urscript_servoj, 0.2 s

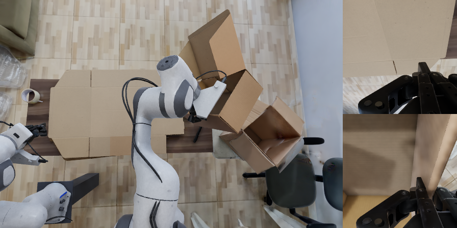R joints -39 -13 30 -107 -29 81 -69, 400 -497 481, -35 -52 -78, -83 56 0, 10. L joints -9 -50 -3 -164 -6 140 -2, 384 226 326, 43 -11 -89, 13 99 -6, 0. Camera 293 -276 1250, 15 -10 -98, -2 -99 10
servoj([-0.6749, -0.2221, 0.5195, -1.8599, -0.5131, 1.4088, -1.2008]) # right
rq_move(226) # right
servoj([-0.1534, -0.8796, -0.0475, -2.8648, -0.1069, 2.4510, -0.0339]) # left
rq_move(255) # left

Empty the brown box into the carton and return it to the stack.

servoj([-0.6361, -0.3245, 0.4677, -1.9804, -0.3523, 1.5290, -1.2393]) # right
rq_move(255) # right
